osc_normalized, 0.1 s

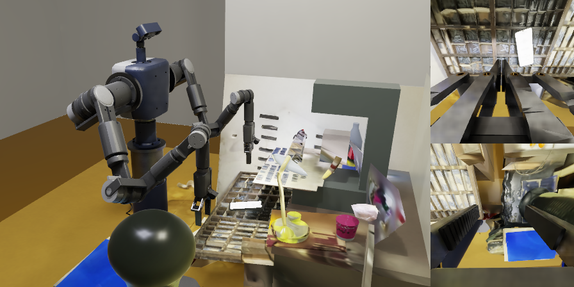R 464 -426 -17, 1 -2 -100, -3 -100 2, 75. L 462 197 -27, 2 0 -100, 1 -100 0, 2. Camera 944 -1615 747, -32 88 -34, 94 34 0

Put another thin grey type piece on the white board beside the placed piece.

[0.000, 0.000, 0.000, 0.000, 0.000, 0.000, -1.00, 0.096, -0.039, 0.097, -0.003, 0.016, 0.003, 0.97]
